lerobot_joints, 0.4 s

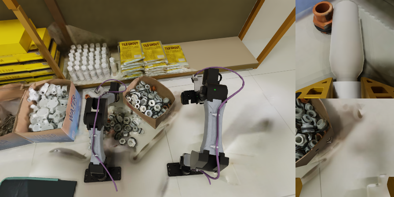R joints -13 77 97 -82 -8 -13, 279 -274 305, 49 2 -87, 4 -100 0, 93. L joints -7 130 85 -18 -46 -52, 499 286 17, 40 68 -62, 84 -54 -5, 27. Camera -152 -10 968, 56 -4 -83, -6 -100 0
{"right_j1.pos": -13.3, "right_j2.pos": 77.0, "right_j3.pos": 97.2, "right_j4.pos": -81.9, "right_j5.pos": -7.6, "right_j6.pos": -13.4, "right_grip.pos": 100, "left_j1.pos": -7.3, "left_j2.pos": 129.9, "left_j3.pos": 84.7, "left_j4.pos": -18.3, "left_j5.pos": -46.2, "left_j6.pos": -51.7, "left_grip.pos": 29}

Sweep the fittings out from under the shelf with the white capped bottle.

{"right_j1.pos": -13.6, "right_j2.pos": 74.2, "right_j3.pos": 89.3, "right_j4.pos": -72.0, "right_j5.pos": -20.7, "right_j6.pos": -28.7, "right_grip.pos": 92, "left_j1.pos": -10.0, "left_j2.pos": 108.5, "left_j3.pos": 59.0, "left_j4.pos": 9.3, "left_j5.pos": -37.3, "left_j6.pos": -22.7, "left_grip.pos": 18}
